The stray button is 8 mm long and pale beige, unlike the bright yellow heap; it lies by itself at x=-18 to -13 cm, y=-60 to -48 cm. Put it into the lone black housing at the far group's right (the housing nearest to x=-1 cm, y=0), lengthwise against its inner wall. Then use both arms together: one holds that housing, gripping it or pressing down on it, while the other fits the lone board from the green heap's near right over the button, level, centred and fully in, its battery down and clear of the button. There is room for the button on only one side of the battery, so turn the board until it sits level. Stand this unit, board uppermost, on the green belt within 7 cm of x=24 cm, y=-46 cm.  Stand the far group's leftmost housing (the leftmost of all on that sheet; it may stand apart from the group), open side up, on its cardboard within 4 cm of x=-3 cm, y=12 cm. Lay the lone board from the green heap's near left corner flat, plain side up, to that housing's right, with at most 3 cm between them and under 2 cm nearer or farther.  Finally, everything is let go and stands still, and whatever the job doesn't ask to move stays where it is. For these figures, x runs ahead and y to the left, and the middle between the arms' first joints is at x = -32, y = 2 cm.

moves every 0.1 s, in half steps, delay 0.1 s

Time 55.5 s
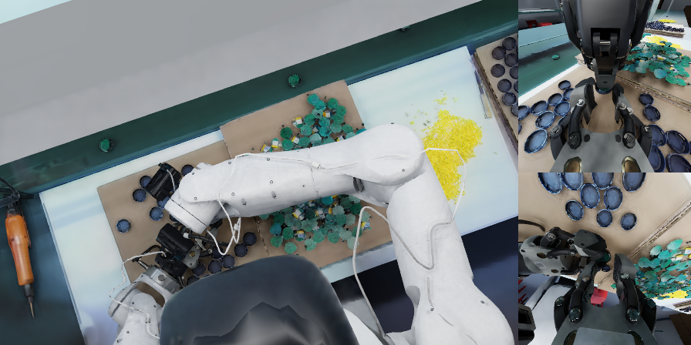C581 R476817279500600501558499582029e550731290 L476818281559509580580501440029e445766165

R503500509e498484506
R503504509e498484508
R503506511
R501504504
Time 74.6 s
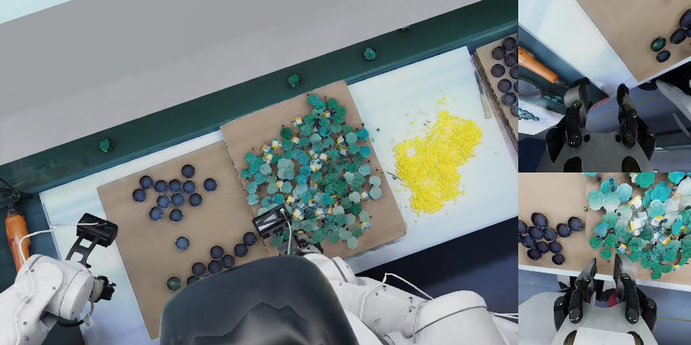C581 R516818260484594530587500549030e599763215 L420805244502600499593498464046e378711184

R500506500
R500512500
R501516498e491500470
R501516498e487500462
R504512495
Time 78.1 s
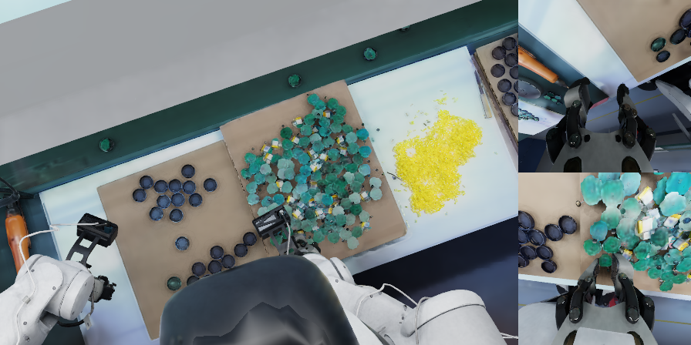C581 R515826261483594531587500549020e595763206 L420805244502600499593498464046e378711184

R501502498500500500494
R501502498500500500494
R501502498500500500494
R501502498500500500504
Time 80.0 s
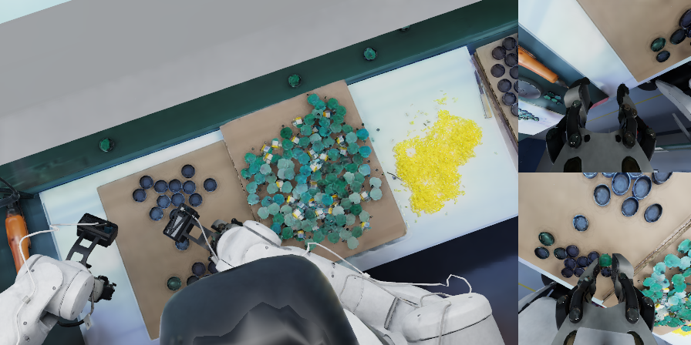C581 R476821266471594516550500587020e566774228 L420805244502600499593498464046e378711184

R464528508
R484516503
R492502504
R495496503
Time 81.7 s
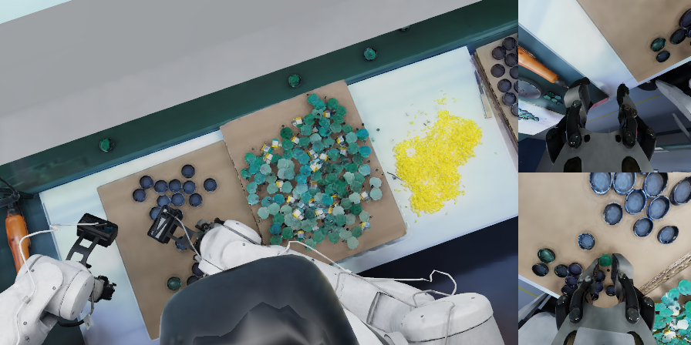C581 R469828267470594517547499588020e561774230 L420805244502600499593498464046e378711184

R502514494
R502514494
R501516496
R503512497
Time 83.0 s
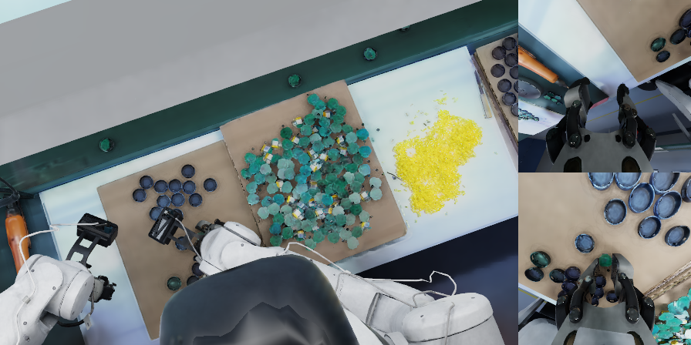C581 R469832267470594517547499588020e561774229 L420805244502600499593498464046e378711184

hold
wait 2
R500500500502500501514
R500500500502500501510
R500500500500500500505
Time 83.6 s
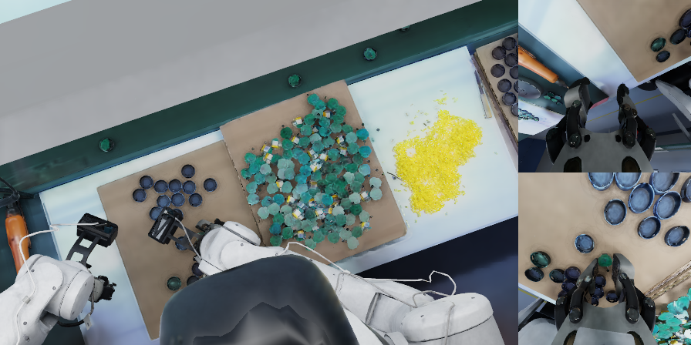C581 R469832267470594517548499588027e560774229 L420805244502600499593498464046e378711184

hold
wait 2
R500478500
R500456500
R504440501
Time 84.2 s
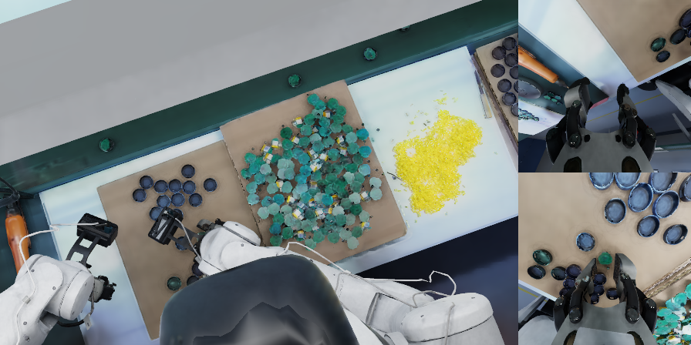C581 R469829266471594517547499588030e561774229 L420805244502600499593498464046e378711184

R510434503
R539436504505496510505
R563438505509492518505
R584448501509490518508
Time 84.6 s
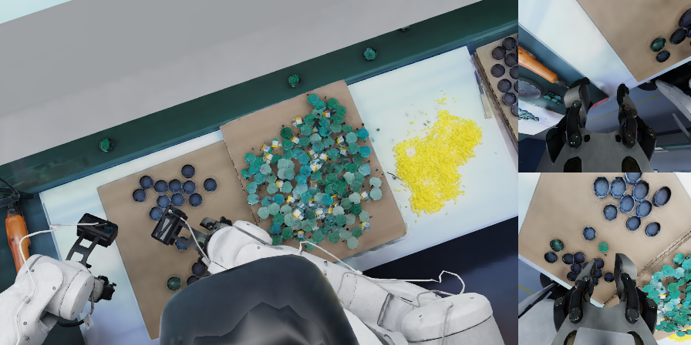C581 R472817266467593517546500589031e564774230 L420805244502600499593498464046e378711184

R584450499509492518505
R567466500507494511505
R544478499504496508500e563478505
R521490500e533488508
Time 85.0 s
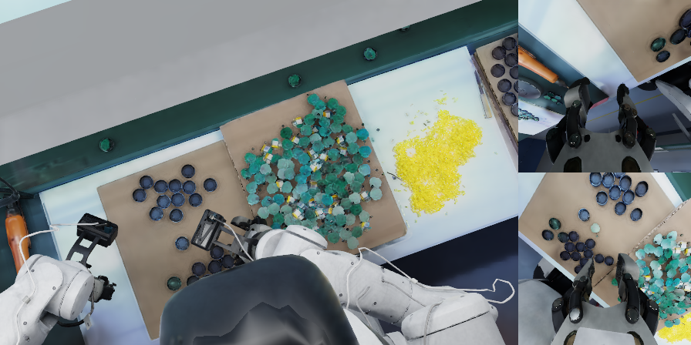C581 R488807266455587520540500592040e586770227 L420805244502600499593498464046e378711184

R510498503
hold
hold
hold
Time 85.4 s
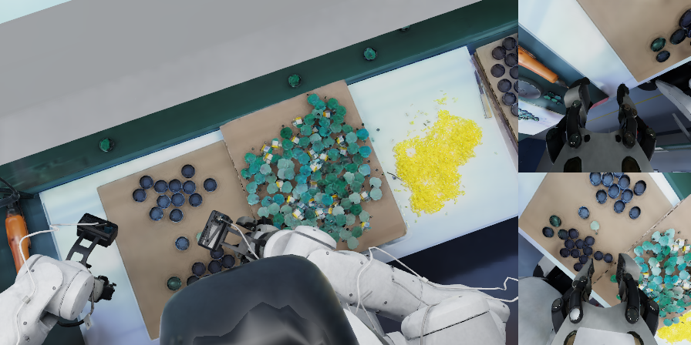C581 R489807266454586520540500592040e590769227 L420805244502600499593498464046e378711184

hold
hold
hold
hold
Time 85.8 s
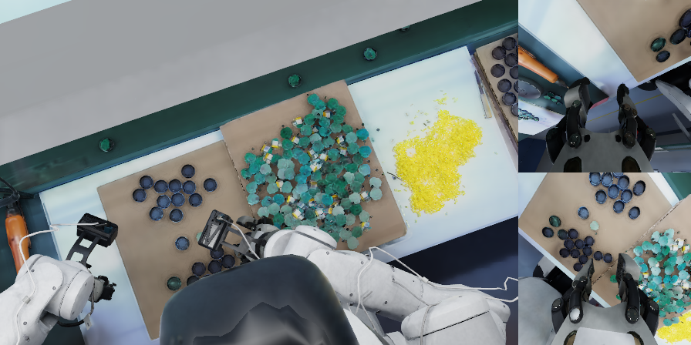C581 R489807266454586521540500592040e590769227 L420805244502600499593498464046e378711184

hold
hold
hold
hold
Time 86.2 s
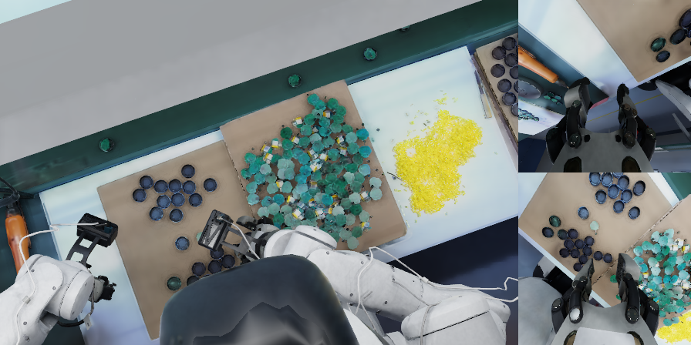C581 R489807266454586521540500592040e590769227 L420805244502600499593498464046e378711184

hold
hold
hold
hold
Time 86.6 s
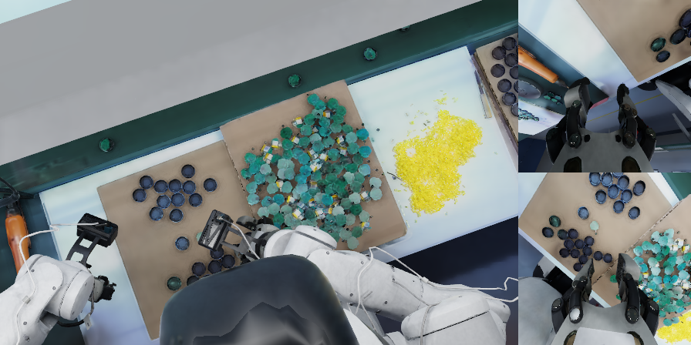C581 R489807266454586521540500592040e590769227 L420805244502600499593498464046e378711184

done
